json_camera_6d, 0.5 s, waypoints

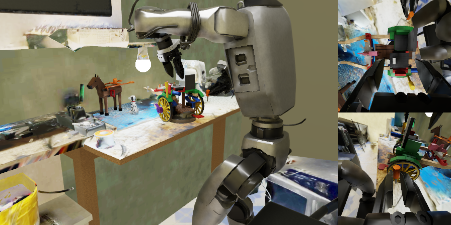R 145 -71 987, -76 42 -49, -64 -35 69, 11. L 25 -126 930, 34 83 43, 53 21 -82, 56. Camera 302, 0 -96 -29
{"right": {"position": [0.145, -0.071, 0.987], "rotation": [-0.117, -0.833, -0.540, -0.636, -0.355, 0.686], "gripper": 0.011}, "left": {"position": [0.025, -0.126, 0.930], "rotation": [0.776, -0.512, 0.368, 0.528, 0.209, -0.823], "gripper": 0.056}}

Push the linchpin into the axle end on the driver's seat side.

{"right": {"position": [0.134, -0.076, 0.992], "rotation": [-0.120, -0.887, -0.445, -0.580, -0.302, 0.757], "gripper": 0.000}, "left": {"position": [0.025, -0.126, 0.930], "rotation": [0.776, -0.512, 0.367, 0.527, 0.208, -0.824], "gripper": 0.057}}
